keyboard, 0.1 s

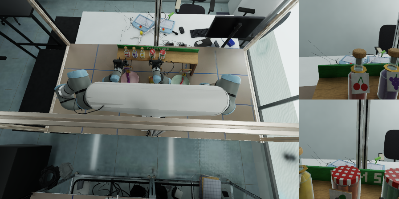R 46 1230 830, -4 28 96, 100 0 4, 62. L -292 1212 811, 13 32 94, 99 -1 -13, 62. Camera 1540, -1 96 29, 100 1 0

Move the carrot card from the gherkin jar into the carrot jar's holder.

R> d15 f3 s4 i1 x1
